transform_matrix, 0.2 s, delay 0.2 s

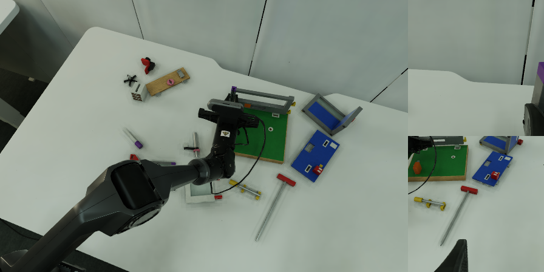R 114 -284 281, 84 14 -53, 15 -99 -3, 100. L 566 46 86, 98 10 -18, 10 -99 0, 14. Camera 164 -1 733, 38 13 -92, 31 -95 0
right matrix: 0.526 0.150 0.837 0.114 0.051 -0.988 0.145 -0.284 0.849 -0.033 -0.528 0.281; gripper: 0.100
left matrix: 0.174 0.103 0.979 0.566 0.022 -0.995 0.101 0.046 0.984 0.004 -0.176 0.086; gripper: 0.014

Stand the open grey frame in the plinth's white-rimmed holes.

right matrix: 0.526 0.150 0.837 0.114 0.051 -0.988 0.145 -0.284 0.849 -0.033 -0.527 0.282
left matrix: 0.178 0.100 0.979 0.564 0.017 -0.995 0.098 0.044 0.984 -0.001 -0.179 0.082; gripper: 0.000
